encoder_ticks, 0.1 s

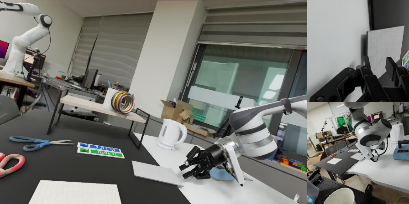R joints -90 62 55 -135 -9 152 -18, 471 -44 44, 21 73 -65, 20 62 76, 32. Camera 50 397 264, 88 -47 0, -44 -84 30
1023,2759,2678,514,1947,3779,1847,32

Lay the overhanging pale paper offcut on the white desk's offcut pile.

1006,2826,2682,561,1951,3732,1805,33
